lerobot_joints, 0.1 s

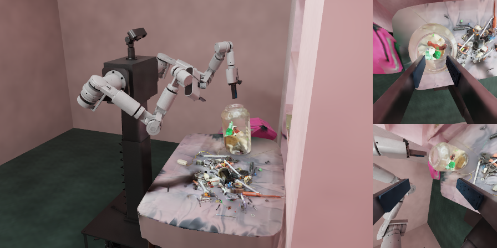R joints -40 105 77 -100 48 103 50, 415 68 446, 20 83 -52, 15 -55 -82, 85. L joints -156 -86 118 -84 -40 127 -41, 540 336 365, 18 -12 -98, -2 -99 11, 38. Camera 950 -1676 919, -32 88 -34, 94 34 0
{"right_j1.pos": -40.0, "right_j2.pos": 104.7, "right_j3.pos": 76.6, "right_j4.pos": -99.9, "right_j5.pos": 47.7, "right_j6.pos": 102.8, "right_j7.pos": 50.4, "right_grip.pos": 91, "left_j1.pos": -156.3, "left_j2.pos": -85.9, "left_j3.pos": 117.6, "left_j4.pos": -83.8, "left_j5.pos": -40.4, "left_j6.pos": 126.5, "left_j7.pos": -40.7, "left_grip.pos": 40}

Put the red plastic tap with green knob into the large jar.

{"done": true}
